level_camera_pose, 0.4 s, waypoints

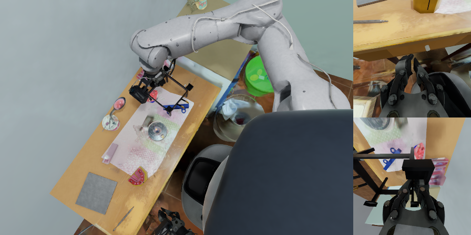R -84 730 326, -1 100 -3, -77 1 63, 4. L -64 905 -205, -66 47 58, 66 0 75, 0. Camera 972, 0 97 24, 100 0 0
R479682332499600497423501563004 L484726199434547558566500575000

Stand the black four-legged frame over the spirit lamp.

R467685303499600497402500520000 L484726199434548558566500575000
